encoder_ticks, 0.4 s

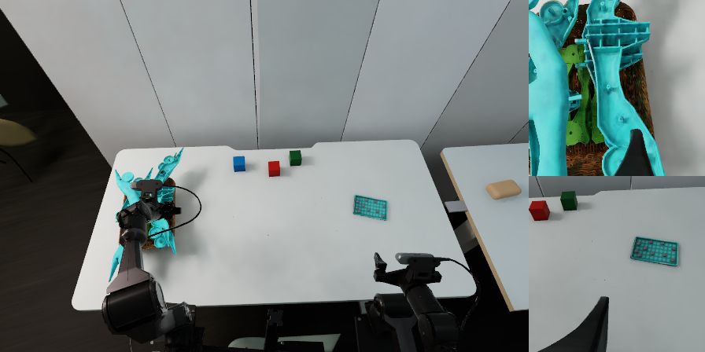R joints -4 -2 -28 -2 65 2, 107 -318 273, 84 -4 -53, -7 -100 -4, 100. L joints 18 77 -50 -15 37 27, 329 375 226, 51 3 -86, -2 -100 -5, 52. Camera -147 49 1095, 56 -2 -83, -6 -100 -2
2000,2025,1730,2028,2782,2075,100,2248,2925,1476,1881,2468,2357,52

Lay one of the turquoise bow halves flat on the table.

2000,2025,1730,2028,2782,2075,100,2292,3041,1427,1819,2405,2416,52
